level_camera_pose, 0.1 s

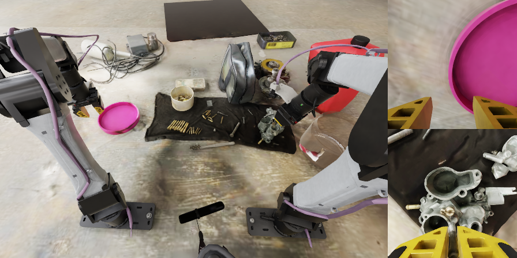R 287 459 393, -18 96 24, 81 0 59, 7. L -382 484 456, 0 100 -1, 93 0 37, 36. Camera 553, -1 79 61, 100 1 0
R572615348482596524581500559007 L404621364500600499593500537036

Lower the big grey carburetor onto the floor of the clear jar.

R572601348482595524581501559000 L404621364500600499593500537035
